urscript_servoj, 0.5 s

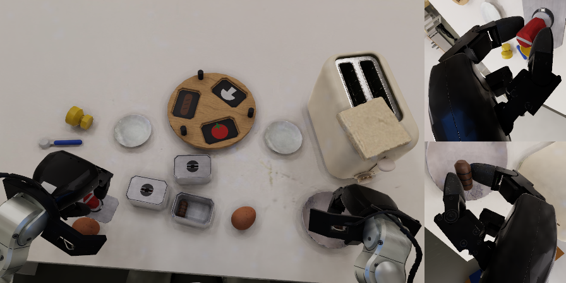R joints 18 -49 -3 -34 -43 35 55, 202 -233 45, -26 19 -95, 96 -1 -27, 16, tips 6 74 129, 4 98 125, -40 44 61. L joints 25 63 22 -38 21 -6 -39, 206 216 113, -5 2 -100, -84 54 5, 18, tips -2 -74 129, -2 -98 132, -41 -42 56. Camera 50 -8 677, 45 3 -89, 6 -100 0
servoj([0.3057, -0.8624, -0.0590, -0.5983, -0.7538, 0.6048, 0.9627]) # right
rq_move(211) # right
set_thumb([0.006, 0.074, 0.129]) # right
set_index([0.004, 0.098, 0.125]) # right
set_middle([-0.040, 0.044, 0.061]) # right
servoj([0.4395, 1.1013, 0.3769, -0.6614, 0.3599, -0.1020, -0.6797]) # left
rq_move(206) # left
set_thumb([-0.002, -0.074, 0.129]) # left
set_index([-0.002, -0.098, 0.132]) # left
set_middle([-0.041, -0.042, 0.056]) # left

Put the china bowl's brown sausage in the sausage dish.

servoj([0.2985, -0.8652, -0.0628, -0.5998, -0.7523, 0.6053, 0.9562]) # right
rq_move(236) # right
set_index([0.004, 0.098, 0.126]) # right
rq_move(255) # left
set_thumb([-0.002, -0.075, 0.129]) # left
